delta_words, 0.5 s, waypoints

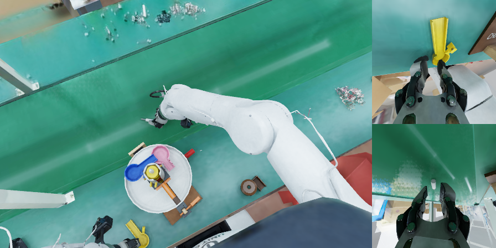R -128 889 325, -41 91 8, -19 0 -98, 30. L -180 879 -149, 33 94 5, 75 -29 59, 20. Camera 910, 0 95 33, 100 0 0

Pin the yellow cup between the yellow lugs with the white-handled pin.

R left 3 down 14 away 1 tipaway 0 close 3 L right 4 down 13 away 1 tipaway 0 close 4
